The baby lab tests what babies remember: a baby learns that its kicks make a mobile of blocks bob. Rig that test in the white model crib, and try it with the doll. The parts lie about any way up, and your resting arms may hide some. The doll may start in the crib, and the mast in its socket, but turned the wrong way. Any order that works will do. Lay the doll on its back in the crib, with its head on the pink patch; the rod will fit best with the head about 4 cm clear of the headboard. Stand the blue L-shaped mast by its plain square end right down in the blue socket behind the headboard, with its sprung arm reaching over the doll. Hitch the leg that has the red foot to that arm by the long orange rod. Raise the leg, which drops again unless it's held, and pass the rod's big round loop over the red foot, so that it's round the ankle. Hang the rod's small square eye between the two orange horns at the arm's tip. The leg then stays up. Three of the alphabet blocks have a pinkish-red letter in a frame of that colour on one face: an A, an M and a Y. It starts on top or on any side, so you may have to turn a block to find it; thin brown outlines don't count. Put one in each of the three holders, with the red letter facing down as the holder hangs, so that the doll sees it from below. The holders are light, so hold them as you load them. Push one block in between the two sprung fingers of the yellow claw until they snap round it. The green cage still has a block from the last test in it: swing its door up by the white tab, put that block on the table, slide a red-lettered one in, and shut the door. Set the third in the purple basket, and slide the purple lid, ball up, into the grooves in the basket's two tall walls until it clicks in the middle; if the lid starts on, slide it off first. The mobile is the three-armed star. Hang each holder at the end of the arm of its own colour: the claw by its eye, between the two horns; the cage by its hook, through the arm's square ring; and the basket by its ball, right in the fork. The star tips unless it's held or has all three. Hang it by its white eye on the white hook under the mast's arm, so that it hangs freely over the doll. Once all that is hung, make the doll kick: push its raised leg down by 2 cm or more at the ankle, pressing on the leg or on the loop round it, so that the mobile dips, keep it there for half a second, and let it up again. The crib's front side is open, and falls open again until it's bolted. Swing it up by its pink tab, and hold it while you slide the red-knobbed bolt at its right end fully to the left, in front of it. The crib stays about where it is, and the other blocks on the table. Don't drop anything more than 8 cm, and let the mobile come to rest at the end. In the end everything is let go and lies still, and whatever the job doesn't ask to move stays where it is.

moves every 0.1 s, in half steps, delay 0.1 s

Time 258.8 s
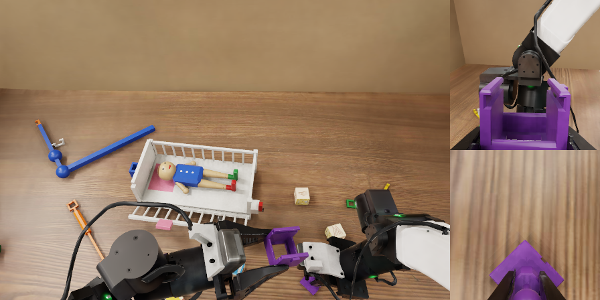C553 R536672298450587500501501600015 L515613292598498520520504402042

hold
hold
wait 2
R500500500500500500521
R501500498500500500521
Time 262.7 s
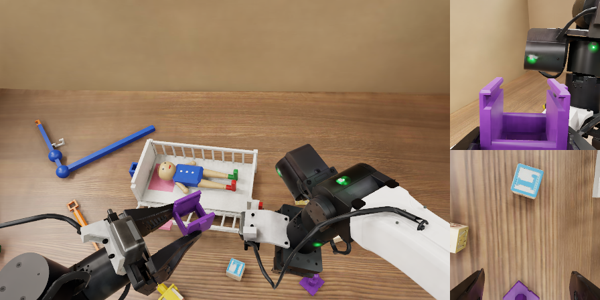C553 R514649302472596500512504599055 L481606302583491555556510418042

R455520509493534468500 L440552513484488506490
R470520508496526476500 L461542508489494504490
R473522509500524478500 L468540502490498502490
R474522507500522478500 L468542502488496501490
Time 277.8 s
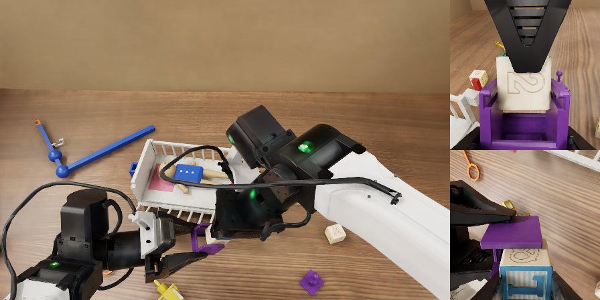C553 R492630305447585497583553518029 L485636305595523519518508402042

R496512485493496523490 L500498496
R497508483493496519490 L501498494
R492492489496496518490 L501498494
R487480496498496519490 L503498495
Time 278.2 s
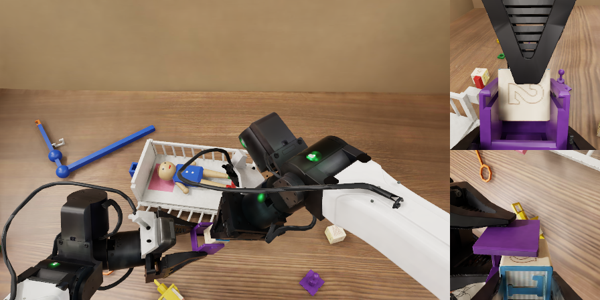C553 R491632305439579495577561518029 L485637305595523520518508402042

R487480494499496515490 L500498496
R488478492498496513490 L500498496
R488480492500496509490 L503498495
R490480493500496509490 L503498495
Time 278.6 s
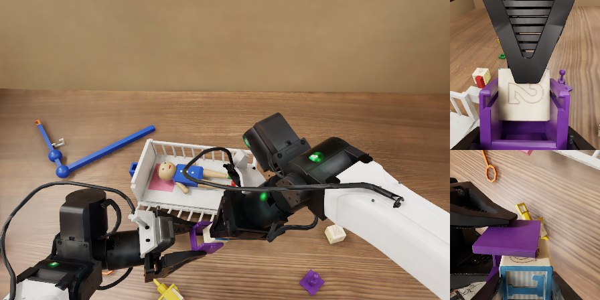C553 R491632305437577494575563517029 L485636305595523520519508402042

R490480493500496509490 L503500495
R490480493500496509490 L503500495
R490482493500498509490 L503500495
R492482494501498507490 L503500495
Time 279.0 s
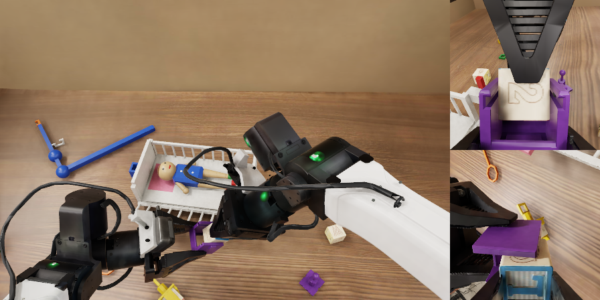C553 R491632305436577494575564518029 L485636305595523520519508402042

R492484494501498507490 L502502496
R492484494501498507490 L502502496
R492486494499498506490 L502502496
R492486494499498506490 L502502496
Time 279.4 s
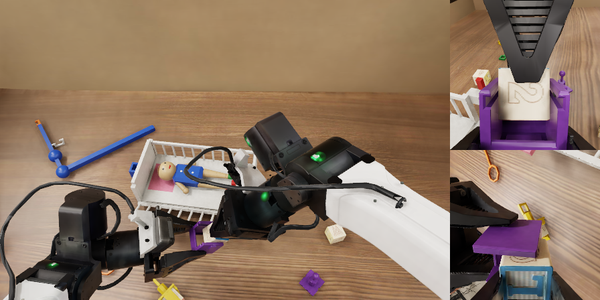C553 R491631305436576494575564518029 L485636305595522520519508402042

R493486497 L502504496
R493486497 L502504496
R487484494501496507490 L502504496
R482484491501494507490 L502504496
R481486489501494507490 L502504496
R479490488498492508490 L502504496
R477494487499492506490 L502504496
R475498488499492506490 L502504496
R475496488498492508490 L502504496
R475496488499494506490 L502504496
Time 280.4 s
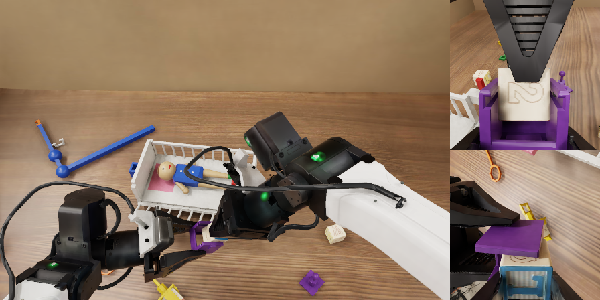C553 R490631305435575494574565518029 L485636305595522520519508402042

R477498489499494506490 L502504496
R481500489498494504490 L503504495
R487504489 L503504495
R495508496 L501506498
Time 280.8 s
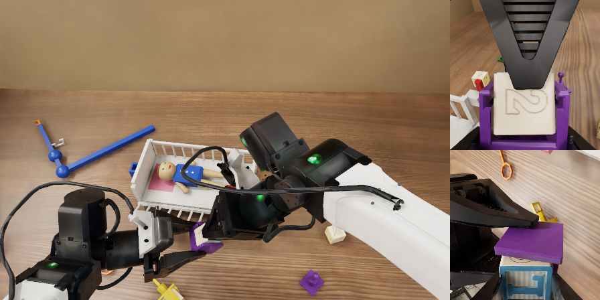C553 R488630304432573493571568520029 L485635305596522519518508402042

R497508496 L501506498
R496508498 L501506498
R496508498 L500506500
R496508498 L500506500
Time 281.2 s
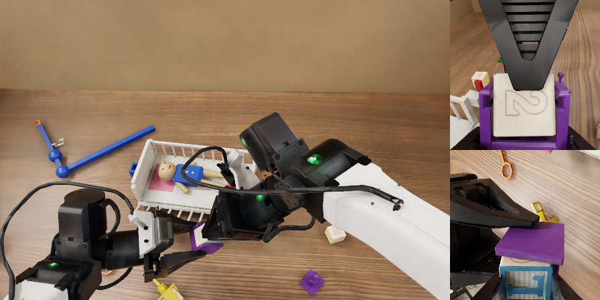C553 R488630304432573493571568520029 L485636305596522519518509402042

R498508499 L500506500
R498506499 L500504500
R498506499
hold
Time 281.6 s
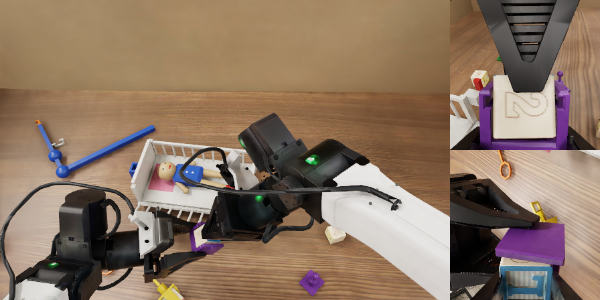C553 R488630304433574492572567519029 L485636304596522519518508402042

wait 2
R504504502
R509506504500502500490
R513508504
R518510504
R522514506
R526516506
R526514506
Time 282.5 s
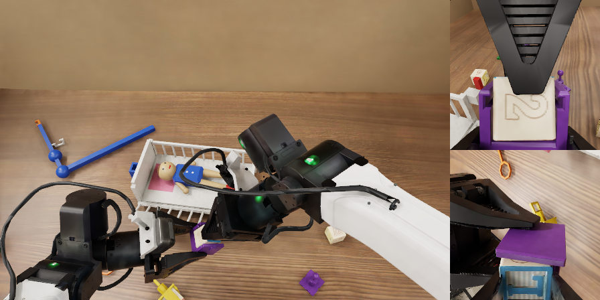C553 R488631304432573492571568520029 L485636305595523520518508402042

R526514506
R519508507502502492490
R513504506503502488490
R511504510505504480490
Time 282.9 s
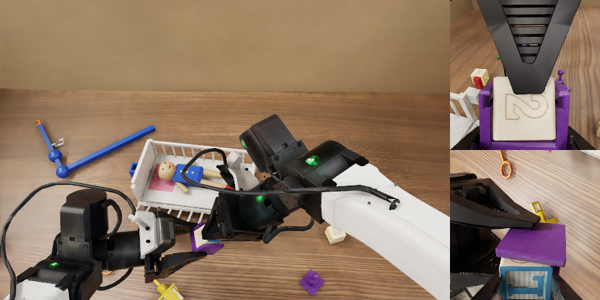C553 R488631304433574491571567520029 L485636305595523519518508402042

R508504511508506475490
R506506512511506472490
R506510510510506471490
R505514507508506475490
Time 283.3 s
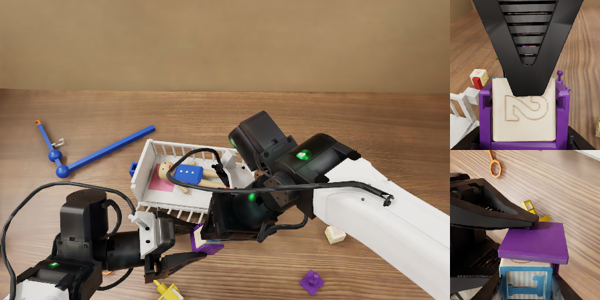C553 R487630304441580494578559521029 L485637304595523519518508402042

R506518505503506479490
R505516504501506485490
R503516504499506488490 L502496501
R503516504498506490490 L502494501
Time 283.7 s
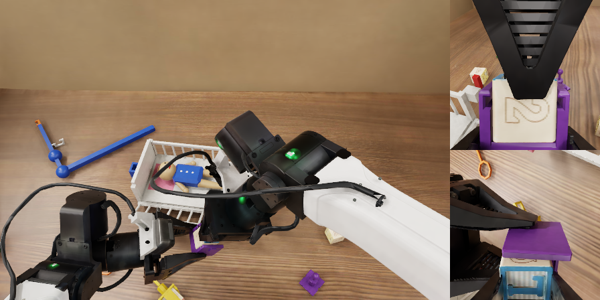C553 R487631304446584496581554523029 L485637304595523520518507402042

R501516503497506492490 L502494501
R503514504496506494490 L504492502
R503514504496506494490 L504492502
R503514504496506494490 L504492502
